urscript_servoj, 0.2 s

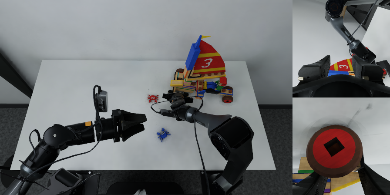R joints 34 111 -54 -90 28 -57, 415 -151 43, 70 -11 -71, 17 99 1, 47. L joints -28 51 -48 -79 48 -20, 156 26 370, 24 -95 -18, -25 12 -96, 44. Camera -4 14 884, 42 -1 -91, 1 -100 1
servoj([0.5852, 1.9416, -0.9442, -1.5763, 0.4929, -0.9997]) # right
rq_move(135) # right
servoj([-0.4911, 0.8824, -0.8309, -1.3752, 0.8414, -0.3428]) # left
rq_move(144) # left

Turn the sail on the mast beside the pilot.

servoj([0.6287, 1.9722, -1.0000, -1.4986, 0.5186, -1.0645]) # right
rq_move(171) # right
rq_move(142) # left
